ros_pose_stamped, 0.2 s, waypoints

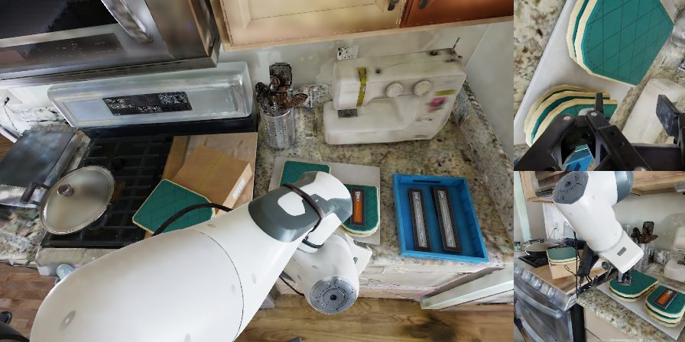R 444 -250 155, 70 -1 -72, 68 34 65, 55. Camera 142 -205 847, 53 16 -83, 7 -99 -15
pose: {position: {x: 0.4440, y: -0.2498, z: 0.1545}, orientation: {x: 0.533, y: 0.758, z: 0.213, w: 0.311}}
gripper: {position: 0.0551}

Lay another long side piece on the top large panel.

pose: {position: {x: 0.4396, y: -0.3014, z: 0.1510}, orientation: {x: 0.518, y: 0.799, z: 0.149, w: 0.266}}
gripper: {position: 0.0554}
